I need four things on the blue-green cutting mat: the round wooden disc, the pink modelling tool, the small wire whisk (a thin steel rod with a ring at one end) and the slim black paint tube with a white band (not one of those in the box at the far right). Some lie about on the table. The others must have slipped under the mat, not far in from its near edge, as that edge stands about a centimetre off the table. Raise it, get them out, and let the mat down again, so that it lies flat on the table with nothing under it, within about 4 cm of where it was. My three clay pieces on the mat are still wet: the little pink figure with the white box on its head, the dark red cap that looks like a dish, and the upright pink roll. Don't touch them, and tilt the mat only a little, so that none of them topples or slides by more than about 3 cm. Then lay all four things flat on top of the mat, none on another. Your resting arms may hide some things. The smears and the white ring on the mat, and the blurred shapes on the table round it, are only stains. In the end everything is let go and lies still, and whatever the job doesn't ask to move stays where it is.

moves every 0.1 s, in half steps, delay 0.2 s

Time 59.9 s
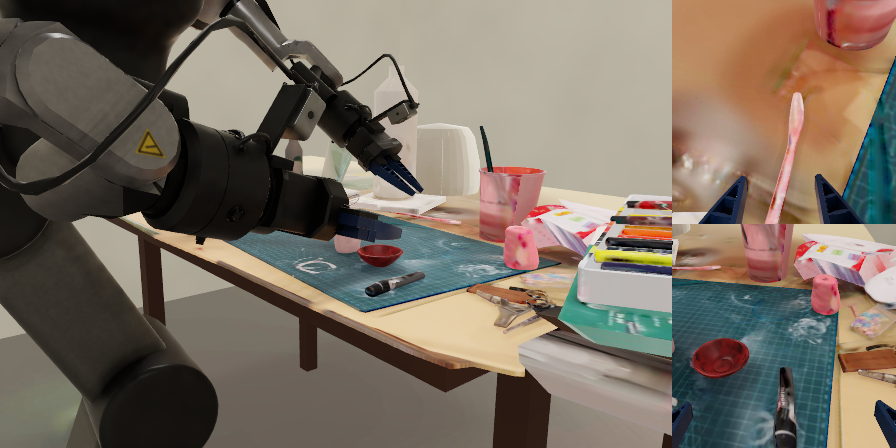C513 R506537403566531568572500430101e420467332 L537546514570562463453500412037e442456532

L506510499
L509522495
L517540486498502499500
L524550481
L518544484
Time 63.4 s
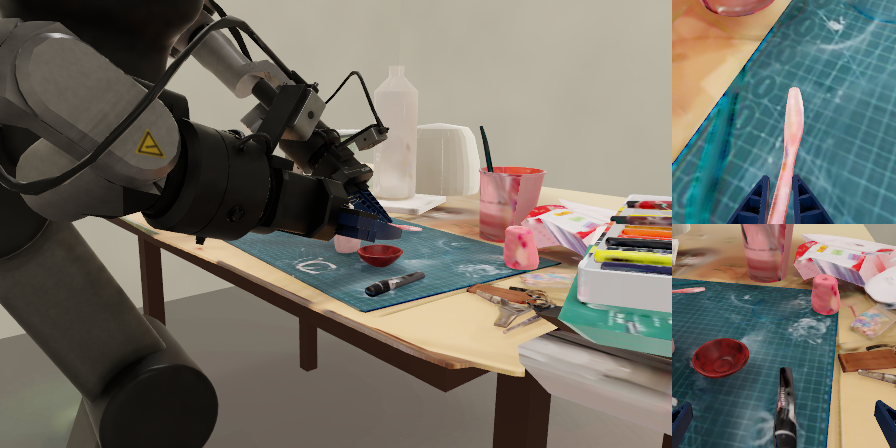C513 R506537403566531568572500430101e420467332 L522556491570561463453500412012e427468536

hold
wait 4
L500500500500500500520
L500500500500500500520
L500500500500500500516
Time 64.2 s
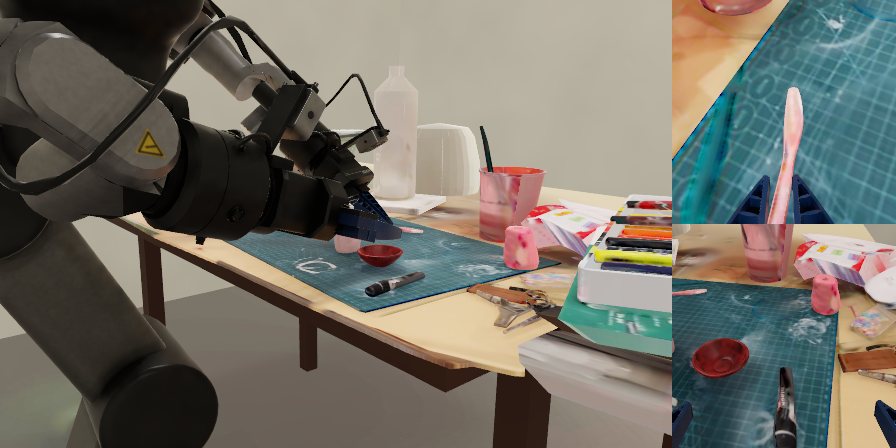C513 R506537403566531568572500430101e420467332 L522557491570561463453500412014e427469536

hold
hold
hold
hold
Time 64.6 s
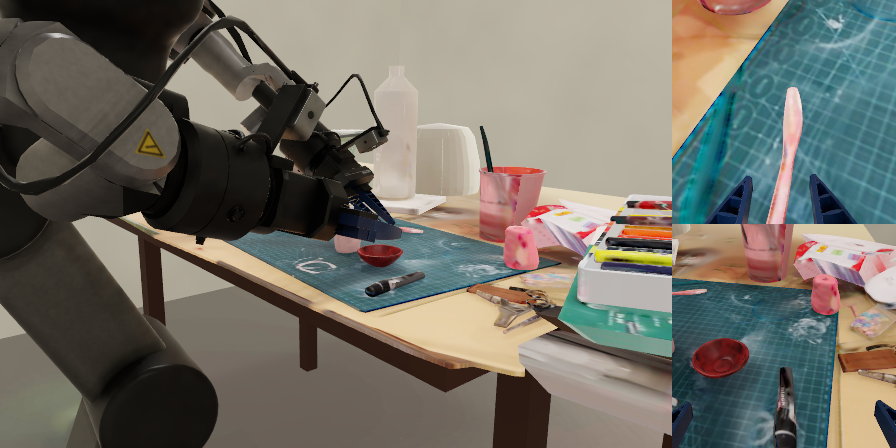C513 R506537403566531568572500430101e420467332 L522557491570561463453500412031e427469536

L499488502
L497480503
L487460510
L476448516500496500500
L451440537500490497525
L431440549497484495525
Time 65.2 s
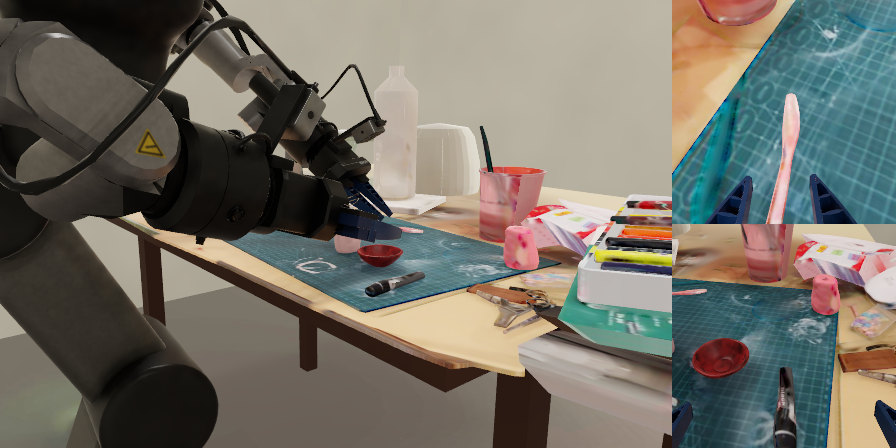C513 R506537403566531568572500430101e420467332 L520551492570561463453500412031e424465538

L414444559497482495536
L410444558497482495524
L420450555498482496535
L426456548497484497523
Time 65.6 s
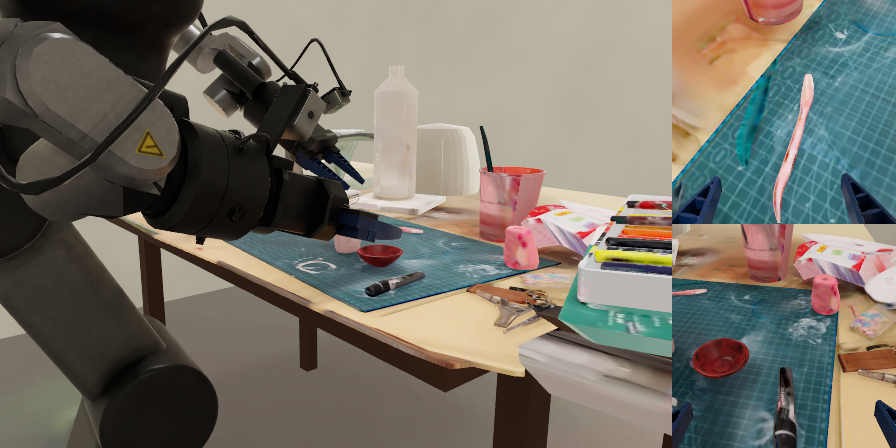C513 R506537403566531568572500430101e420467332 L506539502576558470462501407071e405458542

L449468530497490497513
L466480521498494499500
L486490507
L496496502
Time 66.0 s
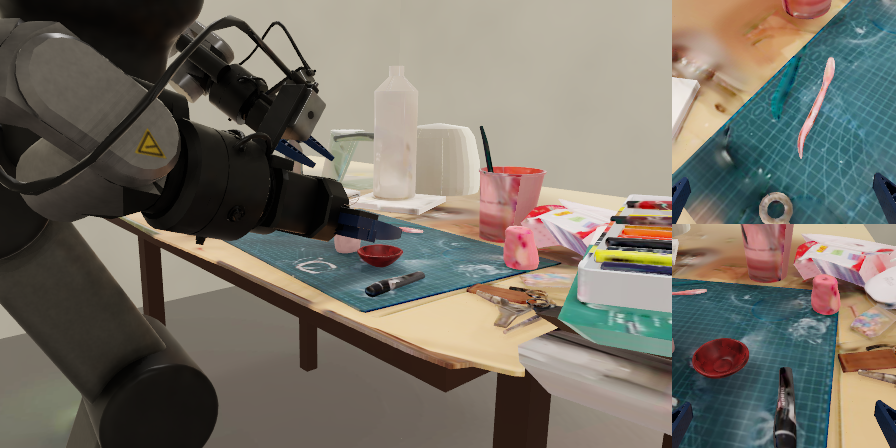C513 R506537403566531568572500430101e420467332 L494532510579556476471500404100e387452540

hold
hold
hold
hold
hold
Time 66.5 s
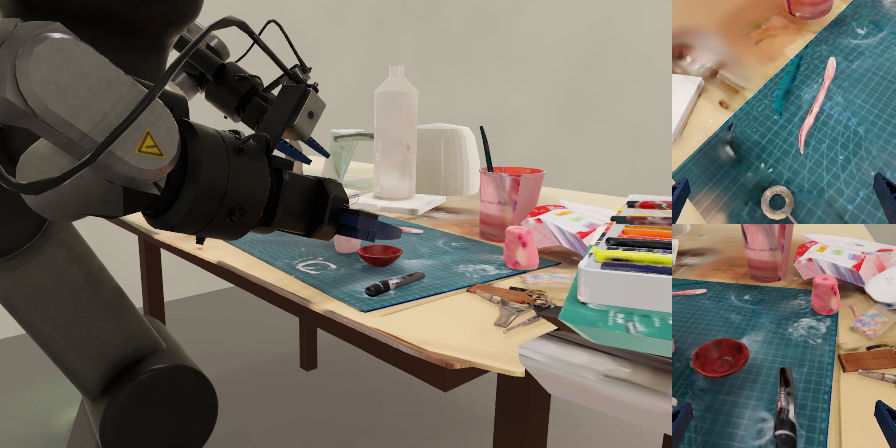C513 R506537403566531568572500430101e420467332 L493531511580556476472500404100e385451540

hold
hold
hold
hold
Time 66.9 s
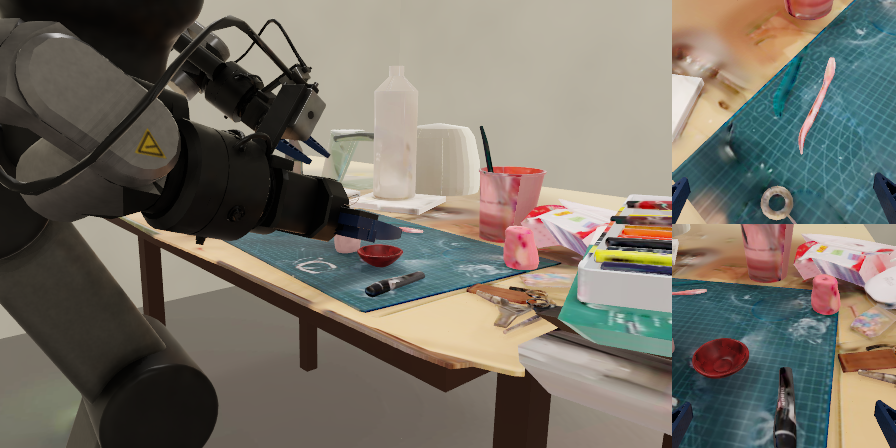C513 R506537403566531568572500430101e420467332 L493531511580556476472500404100e385451540

hold
hold
hold
hold
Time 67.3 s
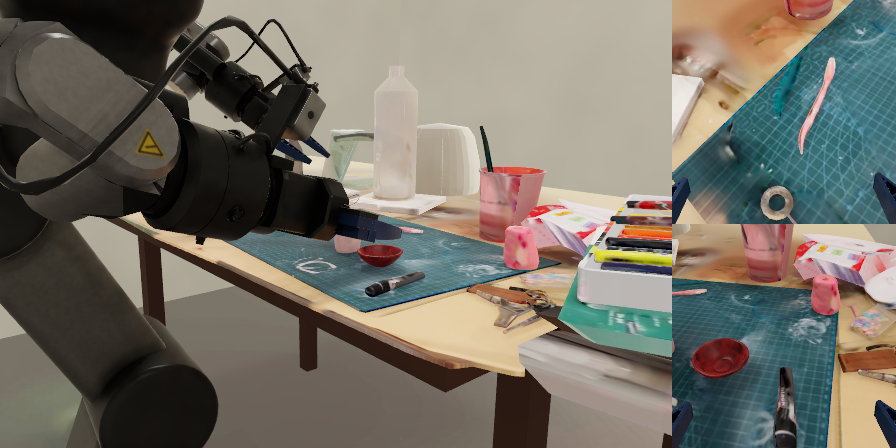C513 R506537403566531568572500430101e420467332 L493531511580556476472500404100e385451540

hold
hold
hold
hold
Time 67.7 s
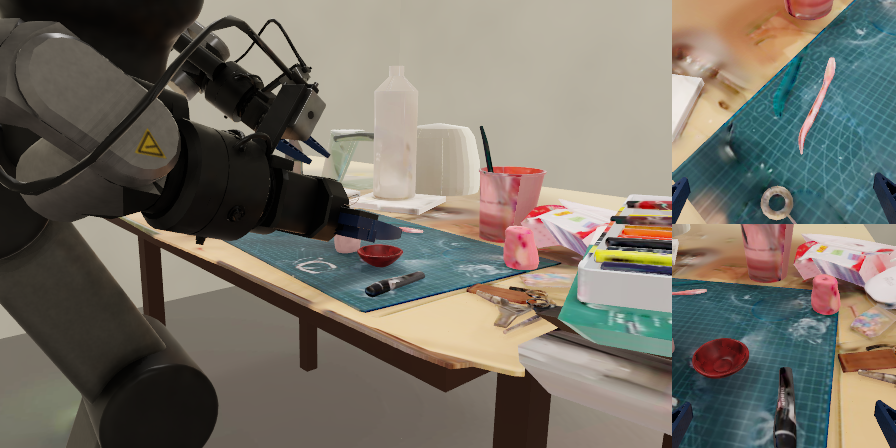C513 R506537403566531568572500430101e420467332 L493531511580556476472500404100e385451540

done
